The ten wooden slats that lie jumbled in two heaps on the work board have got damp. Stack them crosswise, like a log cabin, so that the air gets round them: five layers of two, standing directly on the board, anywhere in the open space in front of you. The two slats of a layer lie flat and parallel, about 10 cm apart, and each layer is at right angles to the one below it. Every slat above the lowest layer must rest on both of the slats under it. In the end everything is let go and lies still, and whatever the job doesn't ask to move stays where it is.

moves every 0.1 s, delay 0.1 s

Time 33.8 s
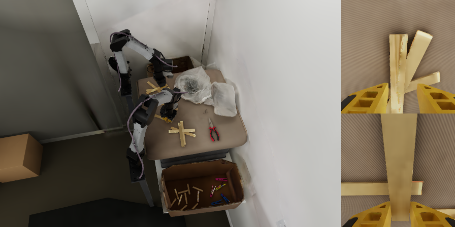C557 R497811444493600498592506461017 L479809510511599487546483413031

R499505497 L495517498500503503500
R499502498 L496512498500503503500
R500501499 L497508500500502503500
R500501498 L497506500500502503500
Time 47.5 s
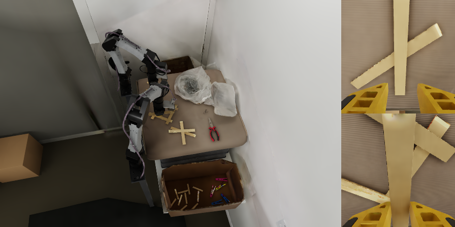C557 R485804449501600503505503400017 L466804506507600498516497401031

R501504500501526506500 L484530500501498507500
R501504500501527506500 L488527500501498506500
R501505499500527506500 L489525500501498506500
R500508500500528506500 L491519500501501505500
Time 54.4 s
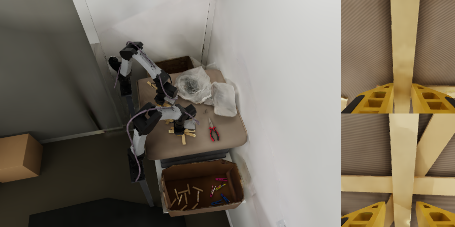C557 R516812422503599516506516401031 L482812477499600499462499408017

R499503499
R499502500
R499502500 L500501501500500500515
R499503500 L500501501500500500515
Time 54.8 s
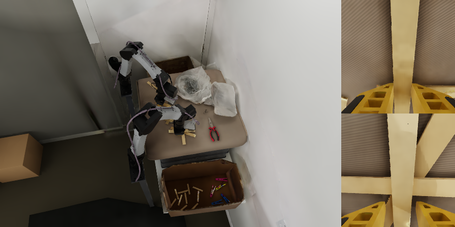C557 R516813422503599516505516401031 L482812477499600499462499408027

R499503500 L505487498499500498508
L511473494497500495500
R500501499499501500482 L513467498496500494500
R500501499499500500482 L515463503496500493500
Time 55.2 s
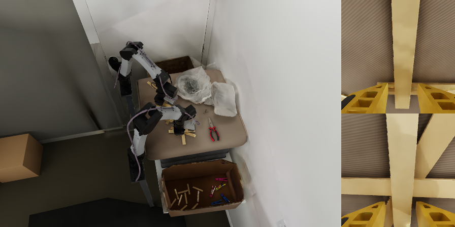C557 R516813422502599515505515401020 L482809477498600499461499408032

R500498500500500500491 L510461509496502493500
R500495500 L508461513497504494500
R500495500 L498468519498507496500
R500495500 L491475525499509498500
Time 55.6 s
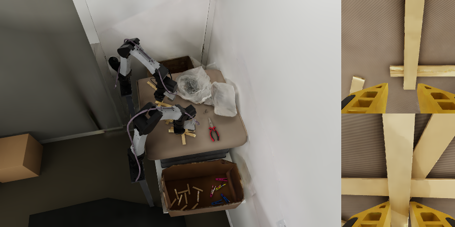C557 R516813422502599515505515401017 L481801483500600498458499409032

R505483504502500497506 L488479530499510498500
R511472509504500494500 L487481534500511499500
R510465511504495494500 L489482535499512498500
R511460513504491493500 L489483535499513497500
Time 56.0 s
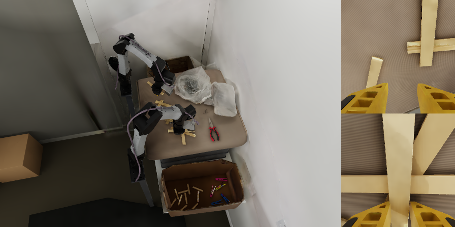C557 R515810422501599514506514401017 L477796494500600498450498413032

R508456518504484492500 L488486535499513497500
R504456521503479492500 L487489535499514498500
R500463526501475494500 L487493533500513498500
R498470528500474495500 L488495531500513498500
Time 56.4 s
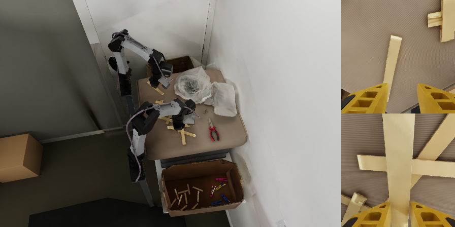C557 R513801429498599514525514404017 L474795506501600498441499419032

R497475531500472494500 L492498525499511497500
R495481531498472495500 L496499521499510497500
R493484531498472495500 L498503512499509497500
R494485533499472494500 L501506505499509497500
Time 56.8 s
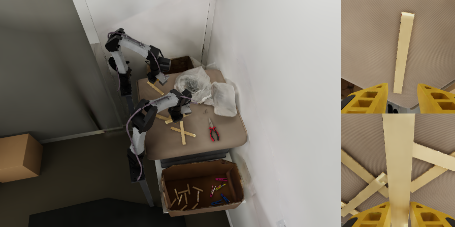C557 R508797440496599511551511415017 L472797512501600498434499425032

R493488534499472494500 L500510501499507499500
R493491534499473494500 L499512501499505502500
R498493523500480495500 L498509501499503502500
R500496519500484496500 L498507498499503502500
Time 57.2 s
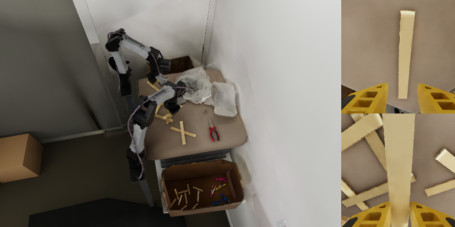C557 R502796450496600508571509430017 L472800513500600498430498429032

R501497517500485496500 L499503495
R503496515500489496500 L500502495
R502501508500490497500 L499501497
R505503503500491497500 L499500496
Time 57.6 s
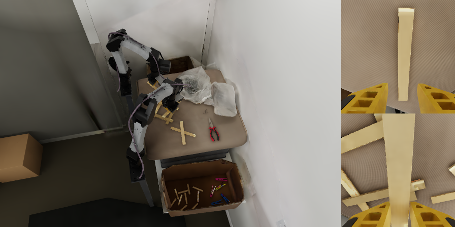C557 R501797453496600507578507438017 L472801513499600498429498429032

R504506499499491497500 L500500496
R503509498498491498500 L500500496
R501511496497492499500 L500500497
R502508497498494499500 L500500498
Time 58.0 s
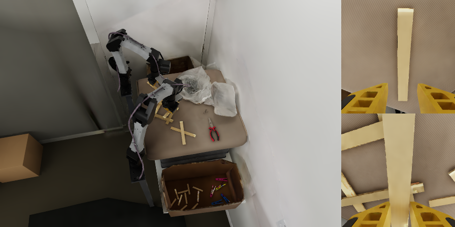C557 R501799453496600506581507442017 L472801512499600498429498429032

R502508498499493498500
R502509499499493498500
R502508498499496498500
R502507498499499499500
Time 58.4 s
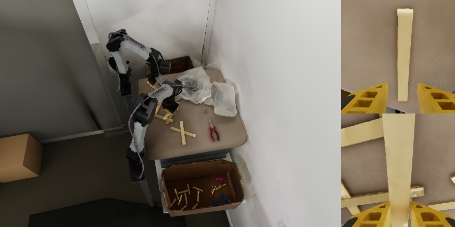C557 R501801453497600506584506446017 L472801512499600498429498429032

R502505498
R502503499
R502503499
R502502499
R502502499
R502502499
R502502499
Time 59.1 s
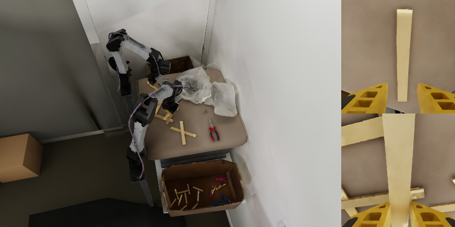C557 R501802453497600505584505446017 L472801512499600497429498429032

hold
hold
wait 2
R502497503500493499500 L499507503
R504495507500487499500 L498514507500498500500
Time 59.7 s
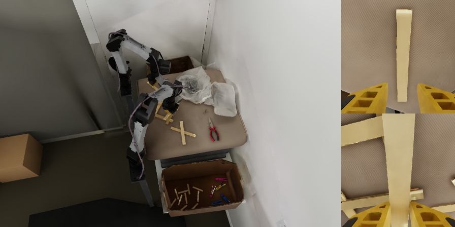C557 R501803453497600504585505448017 L472802512500600497429498429032

R506502509501483499500 L496521507
R507507513502481498500 L495525506
R502513505500486500500 L496524505
R497518497498491501500 L496521504
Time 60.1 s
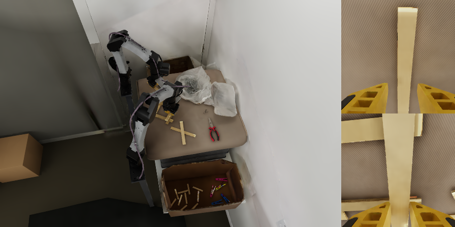C557 R502806454497600503592504460017 L471809513501600497430498429032

R495515495498497501500 L498516501
R496512496498501501500 L498513499501501501500
R498506500 L498507499
R499503501 L498504500
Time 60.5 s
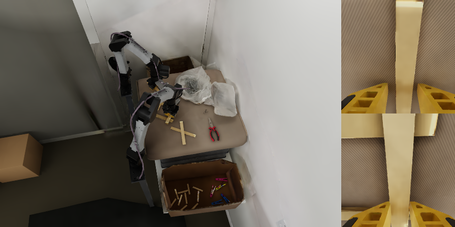C557 R501811453496600501592505462017 L471813513501600497430498429032

R498501501 L497505501
L497505501
R498501501 L497505501
L497505501
R498501501500501501514 L496501501501501502482
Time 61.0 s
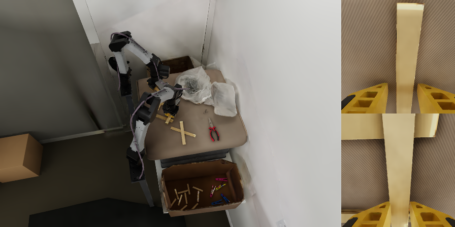C557 R501811453496600501592504462017 L471813512501600497430499429032

R499501500500500501514 L496498501501501502482
R502486505503500499509 L496498501500501502491
R505472510506500497500 L498498501
R510466507506498497500 L505487499500499498500
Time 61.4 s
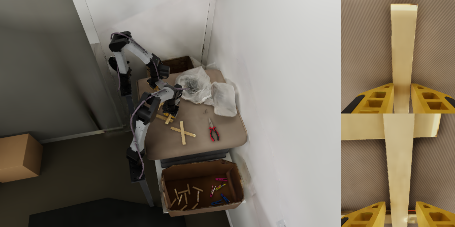C557 R501811453495600501592505461031 L471813512501600497430499429017

R515461504507496496500 L512477498499497495500
R519456500507493496500 L514471495499502494506
R520451496508490495500 L516468491499508492500
R527450489508487495500 L514467484499514494500
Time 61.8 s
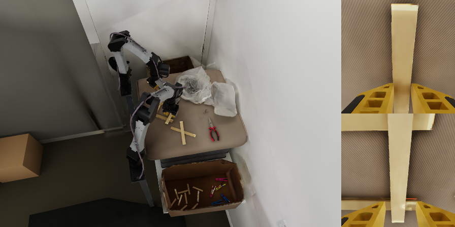C557 R501806451495600500594505466031 L472808511502600497429499429017

R530451483508485495500 L510468479500518496500
R533456478507483495500 L511472473500522497500
R533461476507481494500 L511477468500524498500
R528471471505481496500 L510480466500525499500
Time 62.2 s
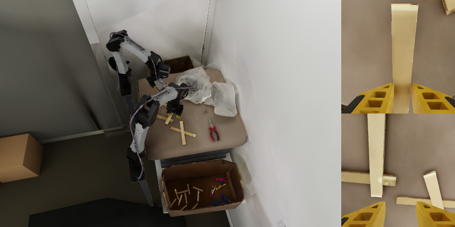C557 R509798444495600502597505477031 L473801503501600496416499446017

R523481466503481498500 L510482464500526499500
R522487466502482498500 L510483463500526498500
R523490469502482498500 L511484462500526498500
R521490475503484497500 L510486462500526498500
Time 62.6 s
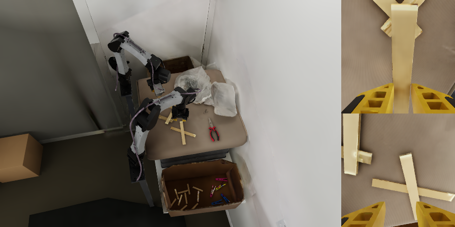C557 R516796433494600502600506494031 L475797490499600497404499473017

R518490479503486497500 L510488462500526498500
R511500487502487498500 L509490461500526498500
R506509492501487500500 L509491460500526499500
R503509495501490500500 L509493462500525499500
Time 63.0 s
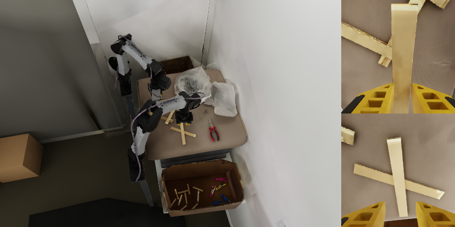C557 R518799430494600502600506505031 L477795477498600497400498500017

R503507495501492500500 L509495464500524498500
R503504495501495500500 L507495477499517498500
R500503498 L507496481500514499500
R498502502501500501500 L508497482500512499500
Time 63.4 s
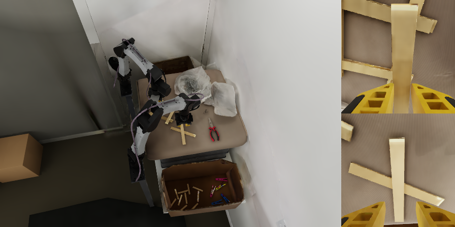C557 R518801429494600502599505510031 L478796470498600497401498515017

R499501501 L505503486500513499500
L502507494500513500500
L501508499501512500500
L499510502502511501500
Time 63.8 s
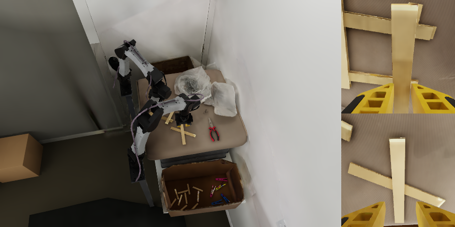C557 R518801429494600502599506510031 L478797466498600497404499527017

L497512504502510502500
L498509503502507501500
L499509502501508501500
L500510501501508501500
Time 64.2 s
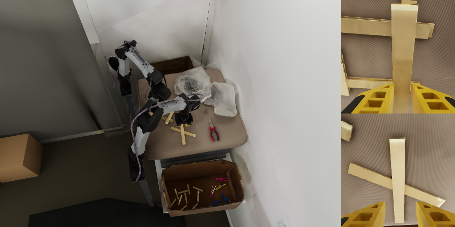C557 R518801429494600502599506510031 L478800467497600498406498533017

L499510501501507501500
L499509501502505501500
L499506501501504501500
L500504501501503501500
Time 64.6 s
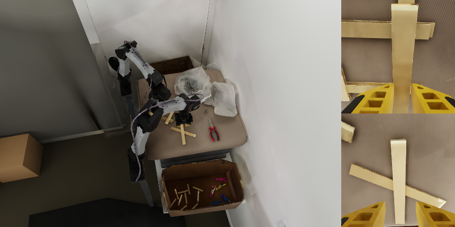C557 R518801430494600503599506510031 L478801467497600498407498536017

L500503501
L500503501
L500503501
L500502501
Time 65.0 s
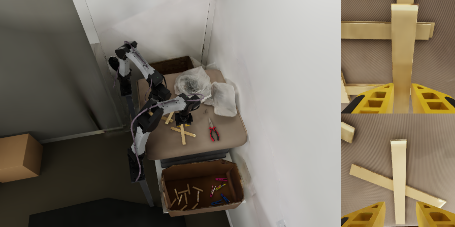C557 R518801430493600503599506510031 L478802467496600498407497538017

hold
hold
hold
R499505504 L501507500
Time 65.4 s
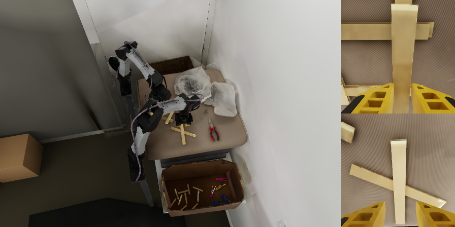C557 R518801430493600503599506510031 L478802467496600499408497539018

R499509508 L502515499
R497516511 L501520500
R496520511 L499521502
R493522510 L498516502
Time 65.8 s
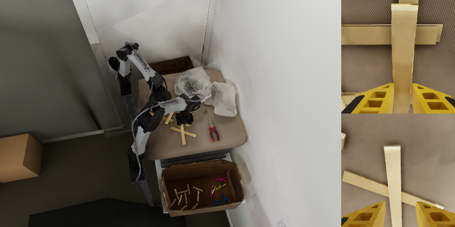C557 R520805432495600504600505508031 L478808466496600498408497539018

R492522507 L499512502
R493519504 L499507502
R494516502 L500504501
R493513502 L500502501
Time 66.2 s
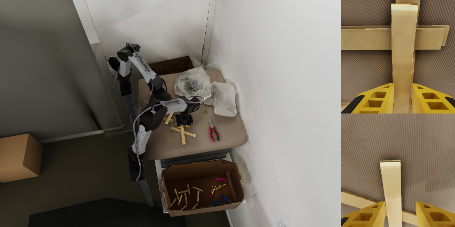C557 R519811433495600504600505508031 L478810467496600499408497539017

R493511502 L500502501
R494507502 L500502501
R494505502 L500502501
R494505502 L500501500500500500514
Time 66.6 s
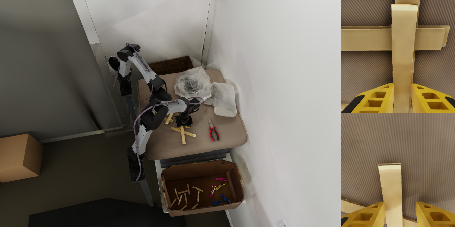C557 R519813433495600504600505508031 L478811467496600499408497539018

R494505502 L500501500500500500514
R494505502 L505488497498500497509
R494505502 L509474493496500495500
R494502502499499500482 L511468499496498495500
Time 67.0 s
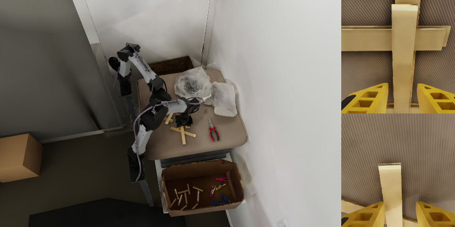C557 R519813433494600503600505508027 L478810467496600499408496539031

R494499502499499501482 L514463504495496494500
R497499502499499500490 L508465515497495496500
R501499502 L501471525499495498500
R505487507502500497500 L500472530499496498500
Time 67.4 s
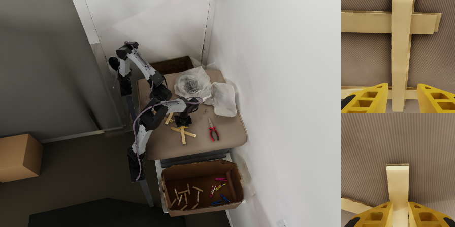C557 R518813433494600503599506509014 L478804471496600499406497535031

R509476511505500495500 L499473535499496497500
R508470511505504495500 L499475538499496497500
R506464512505508495500 L499478538499496497500
R502460513505515495500 L499481539499496498500
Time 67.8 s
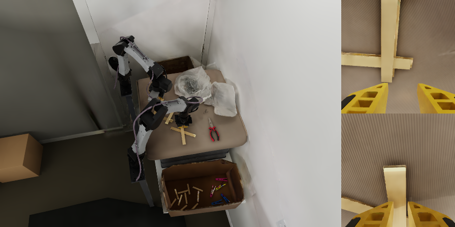C557 R518811434493600502600506506014 L478798483497600498404497529031

R501457514506520494500 L498483540499496498500
R499456516506525494500 L498484540499496498500
R497457515506527494500 L497485539499497498500
R495460516506528495500 L497487539500497498500
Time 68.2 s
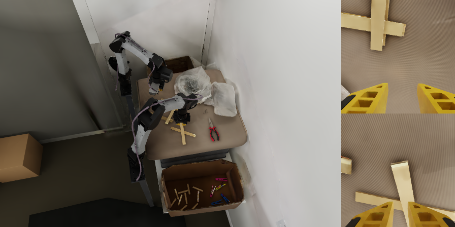C557 R515804436495600503598506482014 L478794499497600497402497520031

R493462516506529495500 L496489539500498498500
R493464517506529495500 L496490539500498498500
R491465517506529495500 L496490540500498498500
R491466517506529495500 L496491540500498498500
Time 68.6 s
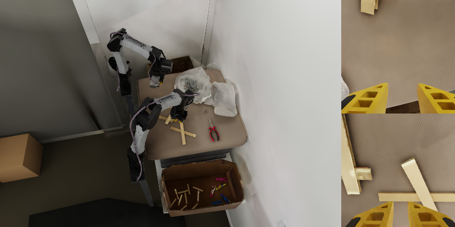C557 R511800438496600504590505456014 L477793512497600497401498514031

R490466517506530495500 L496492540500498498500
R490468517507530495500 L495494537500499498500
R489469517507530495500 L495496534500500499500
R488471517506530496500 L497501528500501500500
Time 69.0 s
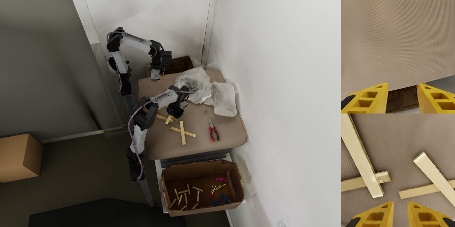C557 R508798441499600505577504436014 L476792524498600497400498509031

R486472516506530497500 L500505523500501500500
R484479513504530497500 L499510513500498501500
R481485508502529498500 L500513506500494501500
R482487510503529498500 L498511502500494501500
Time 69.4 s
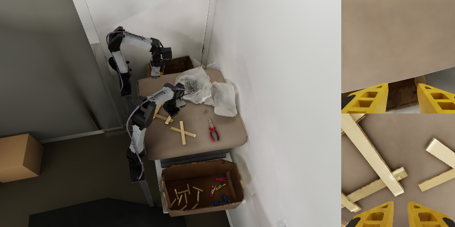C557 R501797444500600504554503416014 L476796529497600496400497507031

R484490511504528497500 L499509502500494500500
R490489508504521497500 L499504502500495500500
R496493504503518497500 L499502500500498500500
R501496501502515498500 L500501499500500500500
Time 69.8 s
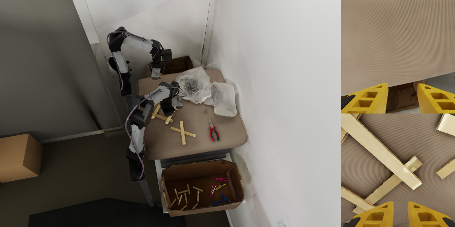C557 R498799445500600504535503407014 L476798529496600496400497505031

R501498499501513498500 L500501498500501500500
R501499499501511498500 L500501498500502499500
R501501499500510499500 L500500498
R501499499500507499500 L500499498
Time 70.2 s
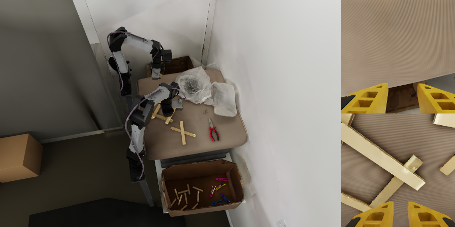C557 R497800445501600503526503403014 L476799529496600496400496506031

R502501500500507499500 L500498498
R502504500500508498500 L500498498
R501505499500507499500 L501498498
R501504498499505499500 L501498498
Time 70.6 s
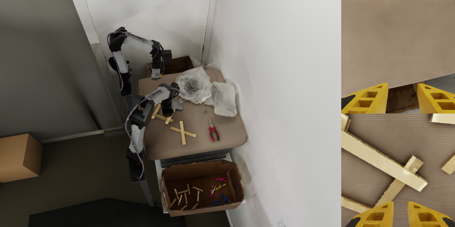C557 R498801445502600504519504402014 L476799529496600496400496506031

R501501499 L501498499
L501498500
R502499499 L500498500
R502498499 L500498500
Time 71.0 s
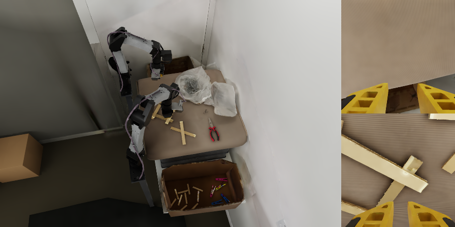C557 R497802444501600503517503401014 L476799529496600496400497506031

R502499499
R502499499
R502498499
R501498499
R502499499
R501498500
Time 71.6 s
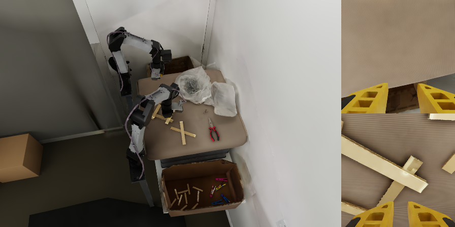C557 R498802444502600503517503401013 L476799529497600496400497506031

R501499500
hold
hold
R508492494502503499518
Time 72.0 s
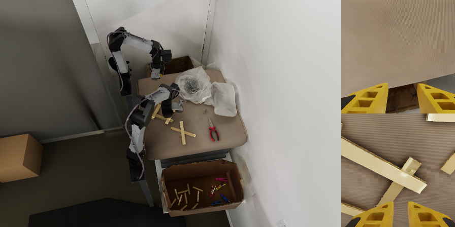C557 R498802444502600503517502401013 L476799529497600496400497506031

R516486489504507498518
R520484480503511498509
R523483474502514499500
R525483471502516499500
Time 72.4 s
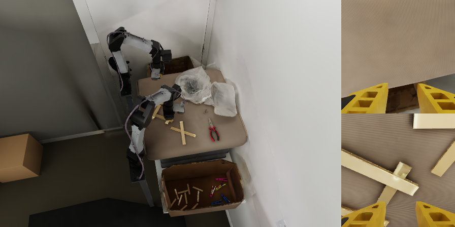C557 R502800440504600504509504400030 L476799529497600496400497506031

R527485469501518499500
R530480474503518498500
R534474479505518496500
R533474480505517496500
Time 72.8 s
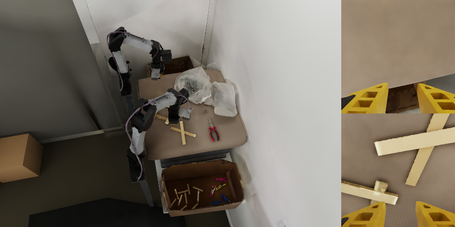C557 R510798429504600502490503401030 L476799529497600496400497506031

R533474481505517495500
R529477483505514495500
R525480485504512496500
R516491490503509498500
